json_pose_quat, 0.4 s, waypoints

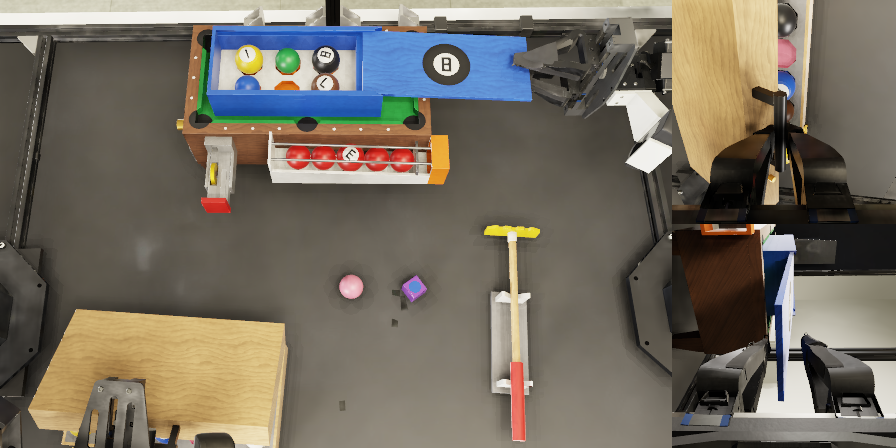R 256 -217 158, 0 100 0, 0 0 100, 25. L -150 193 134, 20 -2 -98, -98 8 -21, 7. Camera -144 -2 782, 33 0 -95, -1 -100 -1
{"right": {"position": [0.256, -0.217, 0.158], "rotation": [0.002, 0.000, -0.707, -0.707], "gripper": 0.025}, "left": {"position": [-0.150, 0.193, 0.134], "rotation": [0.069, -0.674, 0.731, -0.077], "gripper": 0.007}}

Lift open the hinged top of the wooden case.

{"right": {"position": [0.254, -0.260, 0.152], "rotation": [-0.001, -0.007, -0.709, -0.705], "gripper": 0.026}, "left": {"position": [-0.087, 0.188, 0.184], "rotation": [-0.013, -0.678, 0.735, 0.010], "gripper": 0.000}}
